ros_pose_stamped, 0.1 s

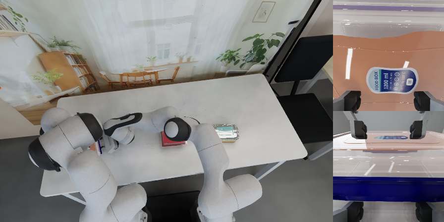R 440 401 21, -23 80 -55, 96 28 0, 59. L 419 468 88, 11 -40 -91, 96 28 0, 60. Camera -131 20 1182, 55 -4 -83, -10 -99 -2
right_pose: {position: {x: 0.4405, y: 0.4010, z: 0.0214}, orientation: {x: -0.529, y: -0.705, z: -0.284, w: 0.377}}
right_gripper: {position: 0.0594}
left_pose: {position: {x: 0.4194, y: 0.4680, z: 0.0881}, orientation: {x: 0.584, y: 0.782, z: -0.131, w: 0.171}}
left_gripper: {position: 0.0601}

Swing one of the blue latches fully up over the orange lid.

right_pose: {position: {x: 0.4426, y: 0.3891, z: 0.0301}, orientation: {x: -0.528, y: -0.709, z: -0.281, w: 0.374}}
right_gripper: {position: 0.0604}
left_pose: {position: {x: 0.4214, y: 0.4650, z: 0.0751}, orientation: {x: 0.581, y: 0.785, z: -0.131, w: 0.172}}
left_gripper: {position: 0.0598}
